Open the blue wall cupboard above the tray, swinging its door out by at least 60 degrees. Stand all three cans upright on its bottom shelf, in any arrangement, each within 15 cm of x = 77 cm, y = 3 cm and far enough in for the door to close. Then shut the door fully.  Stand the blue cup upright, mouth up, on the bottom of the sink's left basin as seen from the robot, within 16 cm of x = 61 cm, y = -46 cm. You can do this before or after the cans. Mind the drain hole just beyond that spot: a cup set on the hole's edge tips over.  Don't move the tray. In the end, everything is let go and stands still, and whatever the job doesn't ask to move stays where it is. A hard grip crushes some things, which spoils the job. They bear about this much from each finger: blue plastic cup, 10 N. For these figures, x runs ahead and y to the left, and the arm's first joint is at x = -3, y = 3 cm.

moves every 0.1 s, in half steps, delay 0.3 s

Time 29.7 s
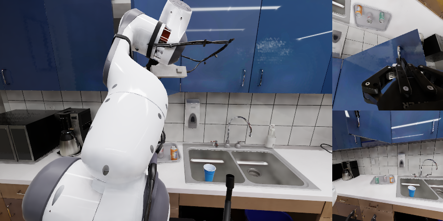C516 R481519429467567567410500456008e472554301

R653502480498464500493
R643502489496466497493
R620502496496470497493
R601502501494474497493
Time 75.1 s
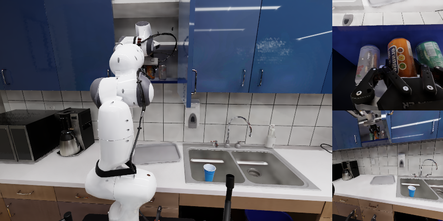C516 R469511536505573568400500507059e458523387

R500506498
R501504496
R501502496
R501500494
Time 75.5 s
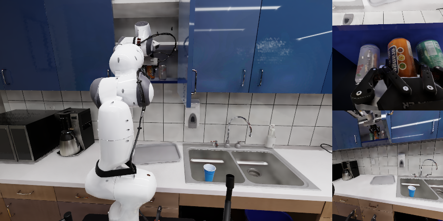C516 R469511537506573569400500508059e457523387

R501500494
R501500494
hold
hold
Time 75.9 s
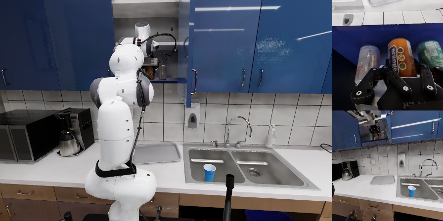C516 R469511537506573569400500508059e457523387

hold
hold
hold
hold
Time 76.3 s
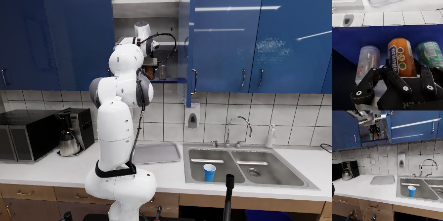C516 R469511536506573568400500508059e457522386

R502498502500500500514
R502496502500500500512
R500496488500500500512
R500496474500500502506
R496498433
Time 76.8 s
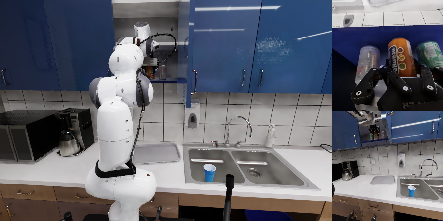C516 R469511536506573569400500508062e457522386

R493500398
R493502355498496502460
R491502327498494502460
R498506308498490502460
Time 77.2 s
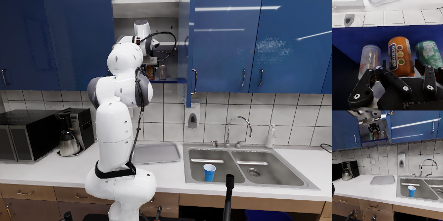C516 R470509533507571570400501509071e457522381

R503512300496486501460
R508518299496484501460
R507520301496482501460
R502518306496480501469
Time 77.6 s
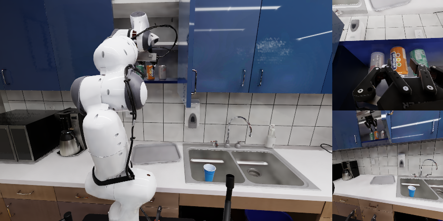C516 R470504511507570571400500509045e454520362

R500516310496478501478
R497514314496478501487
R499512316496476501500
R498508320498476502500
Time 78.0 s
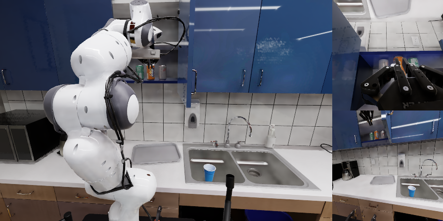C516 R475502479504570572400501505005e452526336

R498506322498476502500
R502502324498476502500
R504500325498474502500
R521498331500472500500
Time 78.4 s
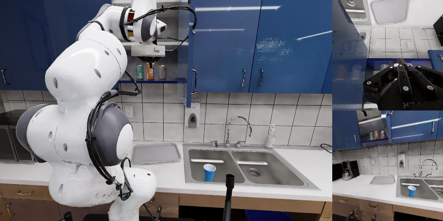C516 R478501451499569572400500499001e452535319

R536494338500470500500
R561490349500466500500
R580484358500464500500
R600480373498462498500
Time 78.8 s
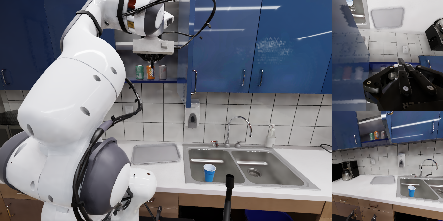C516 R482500428494568573400500492001e454544308

R610478383499462496500
R625476409499462496500
R634476431499462496500
R640476466497462493500
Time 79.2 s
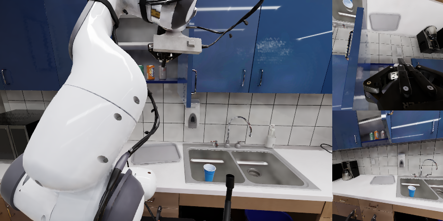C516 R497499403481566573403498477001e464550303

R644476497495464493500
R619474544493470491500
R593472579494476489500
R547470604492484487500
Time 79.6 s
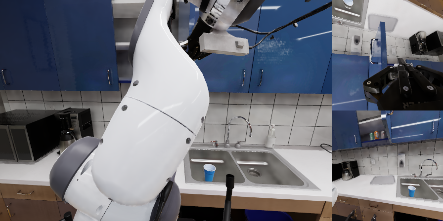C516 R517500394470563571407497463001e478550307

R514472611492490487500
R495474590494494487500
R492476570496498487500
R494480538498498488500
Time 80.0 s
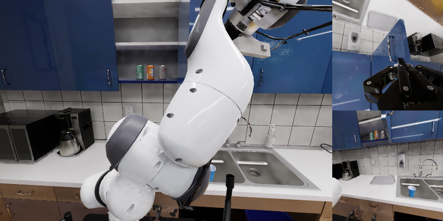C516 R532499408461564567412496453001e493544321

R498480516501498490500
R499482504501498492500
R502482500503496492500
R500484502501496492500
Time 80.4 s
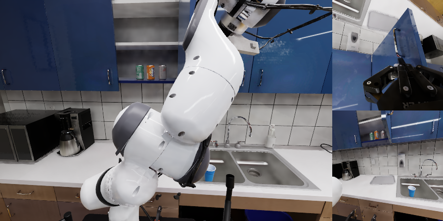C516 R531499416463566565412496453001e494541326

R497484504501496492500
R495486503501496494500
R493490503
R494494501
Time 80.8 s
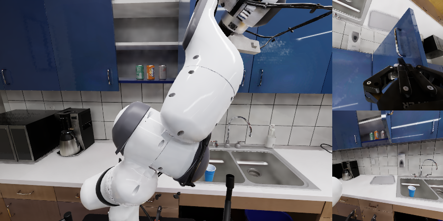C516 R531498416463566566412498453001e493540327

R494498499
R496500497
R497502495
R499502496
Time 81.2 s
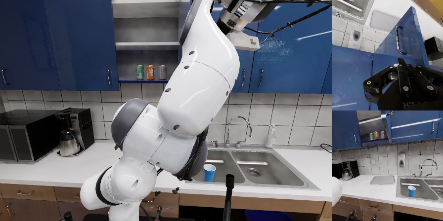C516 R531496417465567565412501452001e493539329

R499502496
hold
hold
hold
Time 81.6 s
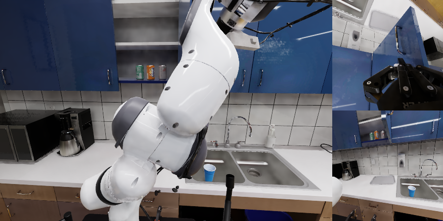C516 R531496417464567565412500452001e493538329

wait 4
R496502501
R496502501
R496502501
hold
hold
hold
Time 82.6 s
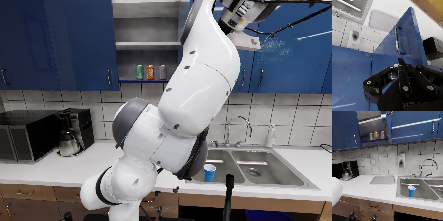C516 R531496416464567565413500451001e493539329

hold
hold
hold
R490500502
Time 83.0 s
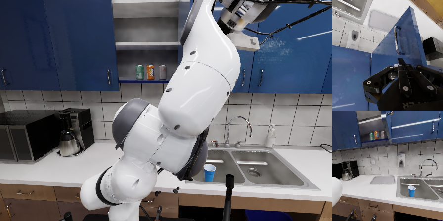C516 R530496416463567565413500451001e493539329

R477498503
R453500501500504500500
R433500502500508500500
R398500505500512500500
R372504507500514500500
R347506520500514502500
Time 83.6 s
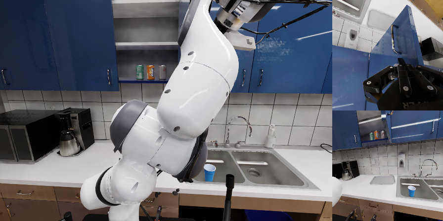C516 R525496416463567565413500450001e490540325

R338510529500514502500
R338514541499514504500
R343516549501516504500
R350516559501516504500
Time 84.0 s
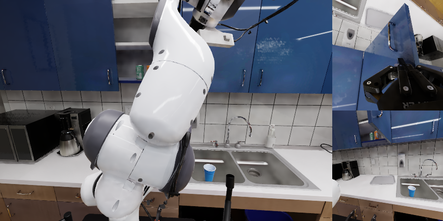C516 R508494417467568566411501455001e482541318

R357516566501516504500
R364514575501516504500
R370512584501516504500
R379510595501516504500
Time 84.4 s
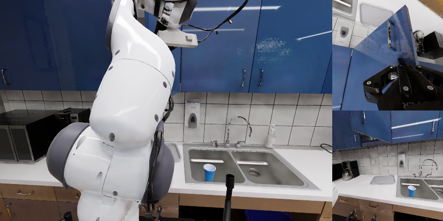C516 R479495425472568568408501461001e471542312

R385508606500516502500
R395506620500516502500
R402504631500516502500
R410502642499516504500
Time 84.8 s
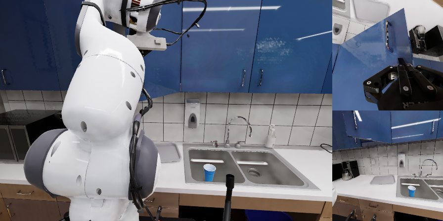C516 R457496436475567570406501466001e465541312

R417500649499516504500
R426496657498516502500
R434492662498516502500
R445486668500518502500
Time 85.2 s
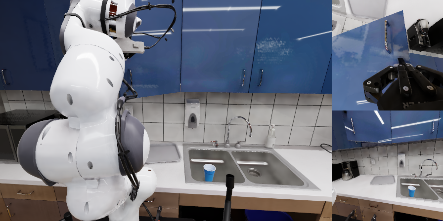C516 R442497451479567572404501471001e460536317

R454482675500518502500
R468482673500518500500
R479480671500516500500
R491480658500514498500
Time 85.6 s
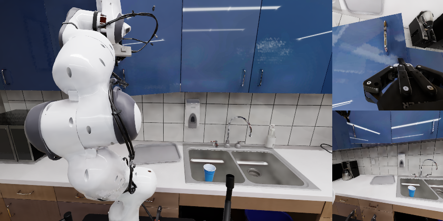C516 R427499474483567572403500477001e454528332

R500478650500514498500
R507478630500514500500
R513478617502512500500
R517478602502512500500
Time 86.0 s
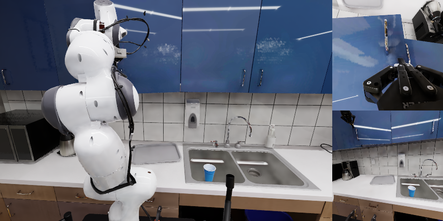C516 R421499495486567573402500482001e451522348

R519480590502510498500
R521480578502510498500
R522482570502508498500
R523484560502508498500
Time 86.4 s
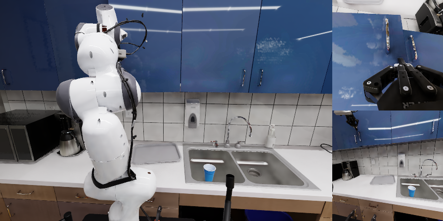C516 R419499507488568573401499485001e450520360

R524488554502508500500
R525488548500508500500
R525490546500508498500
R526490542500508498500
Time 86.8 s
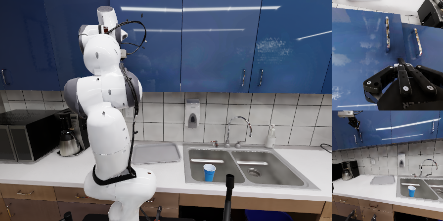C516 R419498514490567573401499487001e450520368

R526494540500506498500
R527494536500506498500
R530494533498506498500
R528494528498506498500
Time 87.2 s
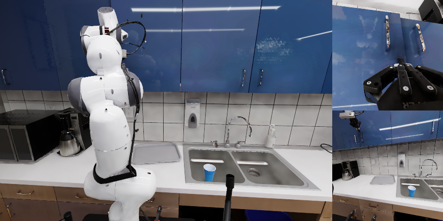C516 R419497518490567574401499488001e450520372

R529496523498506498500
R529498512498506498500
R528498502498506498500
R526498500498506498500
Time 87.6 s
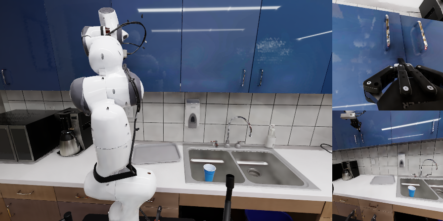C516 R419497520490566574401499488001e450520374

R526498500498506498500
R528500502498506498500
R528502504498506498500
R528504504498506498500
R526504504498506498500
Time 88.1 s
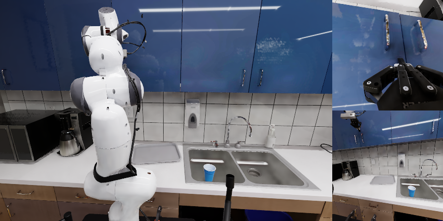C516 R419496520490566574401499488001e450520374

R518502503
R510502501
hold
hold
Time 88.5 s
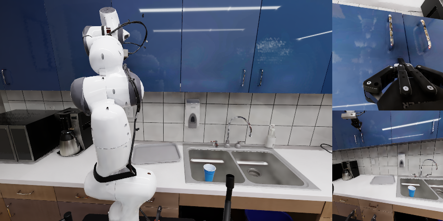C516 R422496520492567574401500490001e450520374

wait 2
R500498486
R500498472
R504498432500498500540
R506502394498498500540
R508506364498498502540
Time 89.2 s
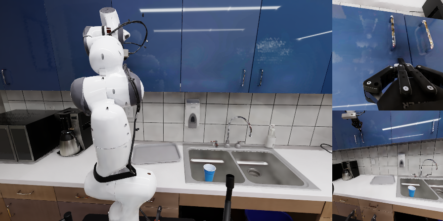C516 R422496520493567574400500491001e450520372

R513510346498498502540
R514516367500498502540
R514520395500496500540
R509524437500494500540
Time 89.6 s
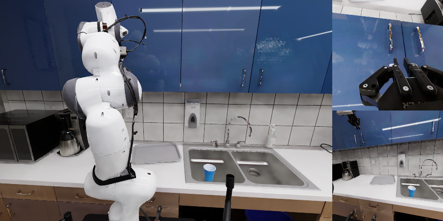C516 R422494506494567574400500492029e450520362

R506526471498494502540
R503524490498492502533
R500518500500492502525
R498512502500490502516
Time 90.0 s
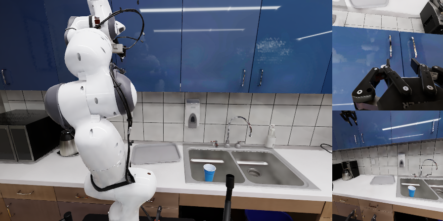C516 R424494493496567574400501494063e449522350

R498508500502490502508
R498502500502492502500
R498500500504496503500
hold
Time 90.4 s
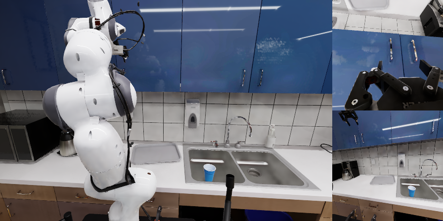C516 R424496493495568573400501492088e449522348

hold
hold
hold
hold
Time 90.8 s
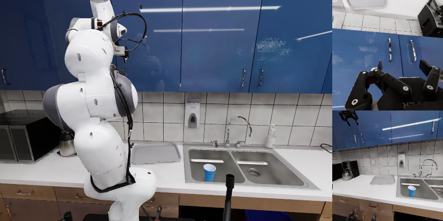C516 R424496492493567574400500490088e450522348

hold
hold
hold
hold
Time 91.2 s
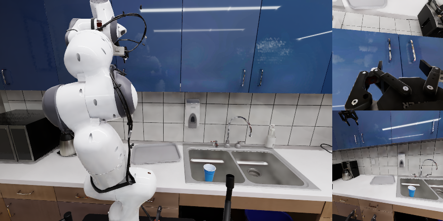C516 R424496492493567574400500490088e450522347

hold
hold
hold
hold
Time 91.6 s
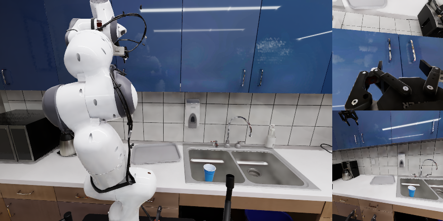C516 R424496492493567574400500490088e450522347

hold
hold
hold
hold
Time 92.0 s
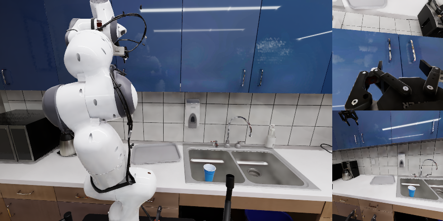C516 R424496492493567574400500490088e450522347

done
